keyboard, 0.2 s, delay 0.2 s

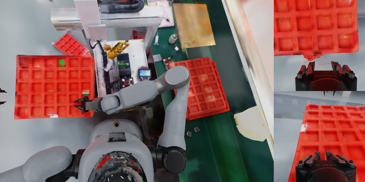R -255 955 104, -77 63 9, -3 -17 98, 18. L -595 889 127, -1 99 16, -2 16 -99, 48. Camera 1161, 13 97 20, 99 -13 0

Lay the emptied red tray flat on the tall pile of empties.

R> a2 f8 s6 k3 x18 L> d47 f13 s13 k2 q1 x1
